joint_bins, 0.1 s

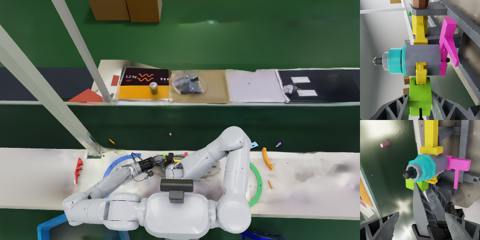R joints 8 -79 -33 -127 -80 -37 60, 315 91 172, 57 34 -74, -81 11 -58, 45. L joints 83 -28 -38 -93 61 -20 34, 369 112 110, 50 -86 -14, 1 17 -99, 20. Camera -124 -32 1317, 53 4 -85, 3 -100 -2

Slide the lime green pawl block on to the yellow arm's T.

128 128 128 128 128 128 128 140 130 129 128 126 128 130 128 0
